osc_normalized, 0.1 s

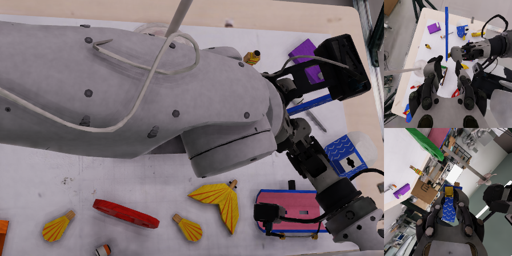R 319 -146 229, 89 37 -27, -1 60 80, 20. L 316 -98 317, 23 -66 -71, -96 -29 -4, 28. Camera 147 199 852, 26 -28 -92, -8 -96 27

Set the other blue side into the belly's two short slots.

[-0.026, 0.043, 0.015, -0.005, -0.009, 0.016, 1.00, 0.000, 0.000, 0.000, 0.000, 0.000, 0.000, 0.53]
